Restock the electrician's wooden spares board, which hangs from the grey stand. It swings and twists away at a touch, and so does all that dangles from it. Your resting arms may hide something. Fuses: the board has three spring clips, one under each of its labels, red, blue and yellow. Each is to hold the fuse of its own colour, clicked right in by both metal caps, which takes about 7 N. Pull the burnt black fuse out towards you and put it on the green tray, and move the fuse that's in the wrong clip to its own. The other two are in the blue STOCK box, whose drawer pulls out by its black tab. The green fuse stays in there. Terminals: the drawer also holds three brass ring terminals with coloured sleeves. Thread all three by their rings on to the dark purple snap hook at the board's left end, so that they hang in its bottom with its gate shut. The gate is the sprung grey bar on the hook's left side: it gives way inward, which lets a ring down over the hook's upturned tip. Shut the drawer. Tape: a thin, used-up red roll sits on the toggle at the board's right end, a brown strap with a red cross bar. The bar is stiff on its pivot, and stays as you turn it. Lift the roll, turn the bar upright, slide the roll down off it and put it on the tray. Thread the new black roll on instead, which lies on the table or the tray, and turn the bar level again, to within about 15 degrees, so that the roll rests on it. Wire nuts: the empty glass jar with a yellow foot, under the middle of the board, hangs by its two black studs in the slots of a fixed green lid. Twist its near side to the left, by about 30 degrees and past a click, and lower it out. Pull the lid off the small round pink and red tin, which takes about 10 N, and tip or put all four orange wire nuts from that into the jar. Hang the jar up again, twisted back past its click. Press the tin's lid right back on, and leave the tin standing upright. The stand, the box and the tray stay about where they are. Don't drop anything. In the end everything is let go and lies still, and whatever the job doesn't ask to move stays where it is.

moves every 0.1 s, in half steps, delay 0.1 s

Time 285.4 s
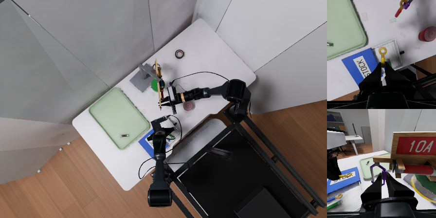C581 R491781301406526478477500597010 L495789263503597524594490531009

L494480534528542511492
L494482534528542511492
L494486534528540511492
L494486534528540511492
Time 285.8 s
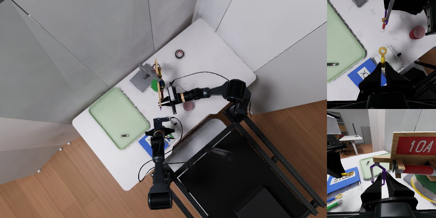C581 R491781301406526478477500597010 L494786268505593536599492509009

L492486546529540512492
L491488553526538512492
L493492542521526510492
L493496539513514506492
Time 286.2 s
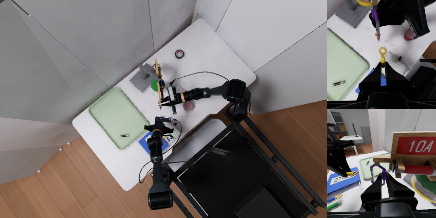C581 R491781301406526478477500597010 L494784275509588547599498485009

L493496539509506502492
L491498540
L491498535
L492498530
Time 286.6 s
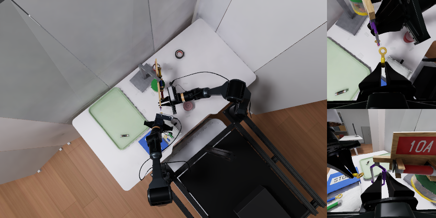C581 R491781301406526478477500597010 L494784280511586550598500479009

L492498527504500501492
L493496523
L497498513
L499500502500500500492
